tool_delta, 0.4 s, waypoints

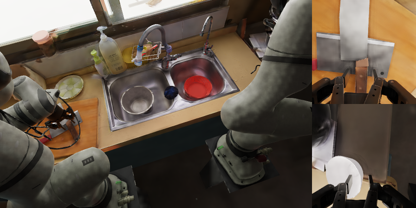R 640 779 622, -11 93 36, 27 38 -89, 39. L -542 790 362, 2 100 -4, 77 1 63, 52. Camera 831, -8 86 50, 100 9 0

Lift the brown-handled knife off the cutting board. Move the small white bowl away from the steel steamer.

R501500506499500499461 L500500506500501501460
